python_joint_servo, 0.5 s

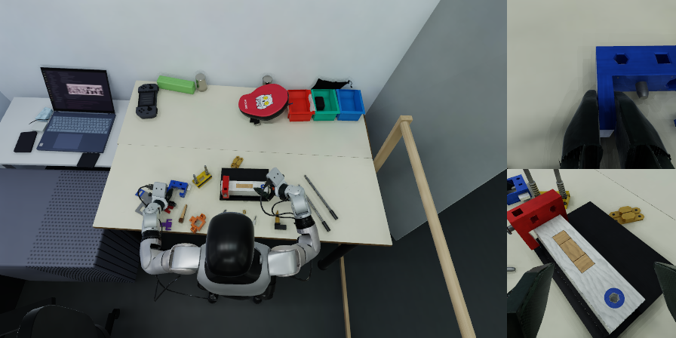R joints -25 -35 5 -16 24 56 45, 334 -80 117, 50 73 -47, 80 -60 -7, 74. L joints -3 46 2 16 -32 18 -25, 332 307 12, 85 -14 -50, -16 -99 0, 10. Camera -155 -40 1126, 48 0 -88, 3 -100 2
right.servo_j([-0.431, -0.609, 0.093, -0.272, 0.413, 0.976, 0.788])
right.gripper.move(0.074)
left.servo_j([-0.046, 0.797, 0.033, 0.283, -0.554, 0.318, -0.445])
left.gripper.move(0.010)

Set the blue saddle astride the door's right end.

right.servo_j([-0.464, -0.695, 0.208, -0.308, 0.306, 0.756, 0.863])
right.gripper.move(0.064)
left.servo_j([-0.035, 0.948, 0.130, 0.159, -0.721, 0.436, -0.669])
left.gripper.move(0.000)
